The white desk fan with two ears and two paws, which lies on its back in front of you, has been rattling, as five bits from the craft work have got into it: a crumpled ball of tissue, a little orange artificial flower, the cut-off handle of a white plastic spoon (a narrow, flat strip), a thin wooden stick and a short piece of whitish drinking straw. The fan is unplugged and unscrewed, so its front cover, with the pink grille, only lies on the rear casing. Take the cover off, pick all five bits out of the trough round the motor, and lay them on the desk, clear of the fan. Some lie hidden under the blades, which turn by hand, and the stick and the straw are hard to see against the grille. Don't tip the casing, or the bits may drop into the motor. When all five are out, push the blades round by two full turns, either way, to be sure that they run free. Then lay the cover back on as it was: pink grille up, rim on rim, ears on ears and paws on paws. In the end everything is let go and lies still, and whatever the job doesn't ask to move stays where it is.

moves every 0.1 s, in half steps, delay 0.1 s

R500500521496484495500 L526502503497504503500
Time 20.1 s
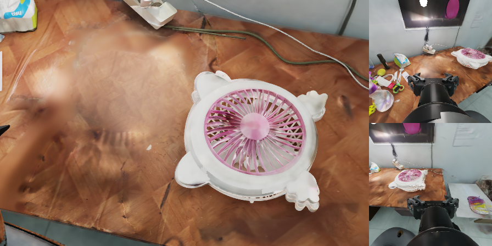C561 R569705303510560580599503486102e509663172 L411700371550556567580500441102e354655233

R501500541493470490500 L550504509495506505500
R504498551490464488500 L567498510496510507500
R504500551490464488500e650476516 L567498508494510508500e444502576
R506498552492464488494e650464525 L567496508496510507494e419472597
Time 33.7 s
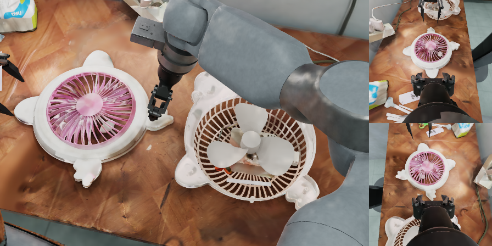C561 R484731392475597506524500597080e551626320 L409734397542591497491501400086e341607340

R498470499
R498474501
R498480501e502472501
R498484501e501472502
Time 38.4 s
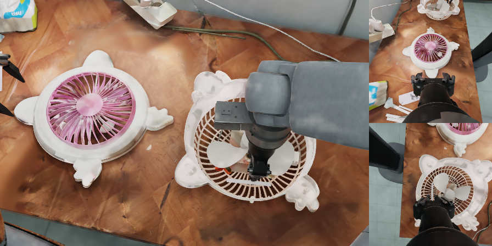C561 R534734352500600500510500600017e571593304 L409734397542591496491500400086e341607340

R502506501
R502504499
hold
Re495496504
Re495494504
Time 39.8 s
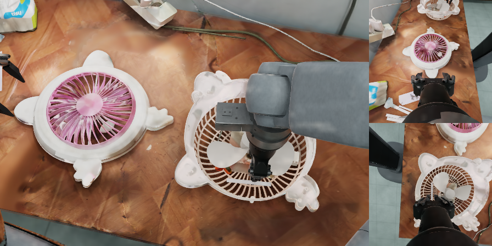C561 R534736353500600500510500600017e570593306 L409734397542591496491500400086e341607340

R491544496
R497534497
R500522500
R499516496
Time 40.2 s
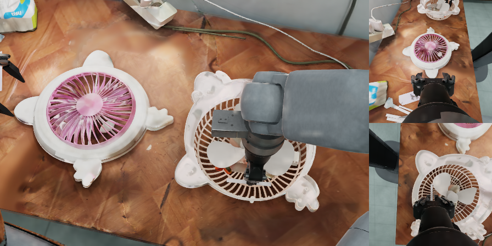C561 R533743353500600500510500599017e568598308 L409734397542591496491500400086e341607340

R499508498500500500484
R499504498500500500483e493496506
R499504498500500500491e493496506
R501504496500498500495
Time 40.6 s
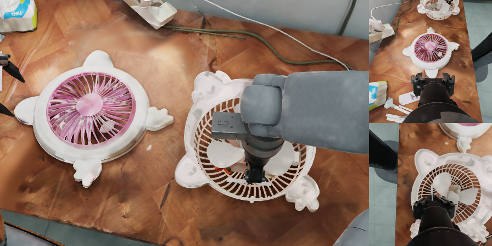C561 R533744353500600500510500599006e568599309 L409734397542591496491500400086e341607340

R501502496500500500495
R499502498500500500495
R499492498
R499482496
R497468488498504501495
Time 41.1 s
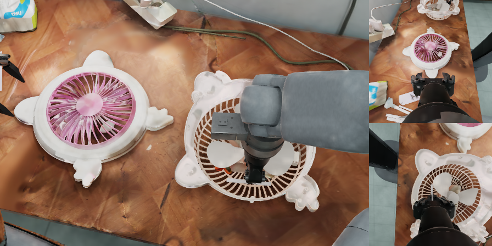C561 R533743353500600501510499600006e568598308 L409734397542591496491500400086e341607340

R492460479498508501495
R492440486
R495424495
R499408504e493422475
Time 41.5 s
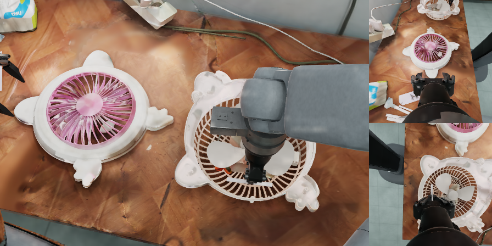C561 R532734350500600499513501599006e569591305 L409734397542591496491500400086e341607340

R499402502e489416470
R501438502
R499480498
R498500492
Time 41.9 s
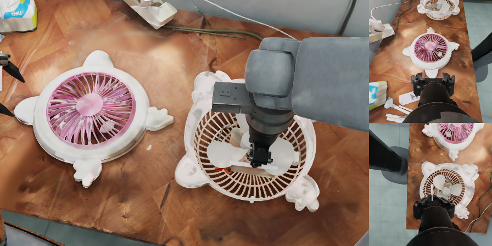C561 R532719351500600500513500599006e568579300 L409734397542591496491500400086e341607340

R499500496
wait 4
R521498480500494500495
R545498460500488500495
R557498451500488500495
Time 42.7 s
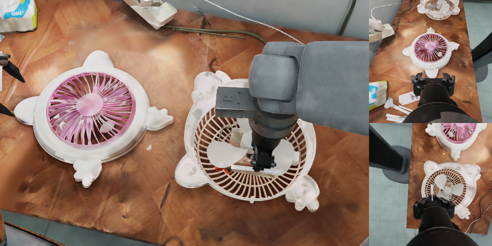C561 R536719347500600500508500600006e570578297 L409734397542591496491500400086e341607340

R554498449500486500495
R554498449500486500495
R552498450500486500495
R552498450500486500495
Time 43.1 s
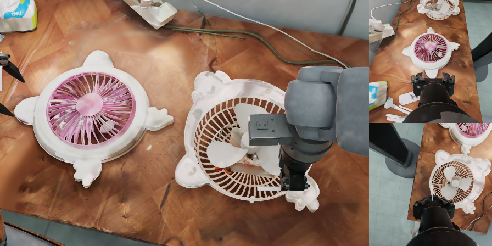C561 R546719338500600500499500600006e575574289 L409734397542591496491500400086e341607340

R554500449500486500495
R555502451499486498495
R552512454500484500495
R550522457500480500495e528514459
